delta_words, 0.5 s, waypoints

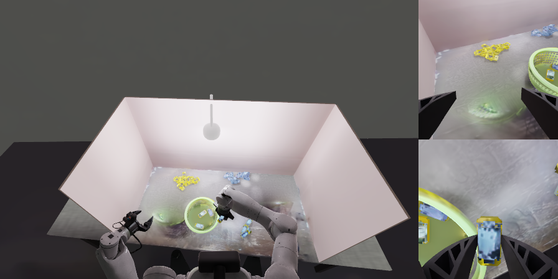R 49 1216 448, -6 99 -9, 76 -1 -65, 27. L -395 1093 421, 32 56 76, 92 3 -40, 90. Camera 1322, -2 73 68, 100 2 0

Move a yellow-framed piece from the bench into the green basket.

R left 66 down 3 away 4 tipaway 4 ccw 5 tipright 3 close 14
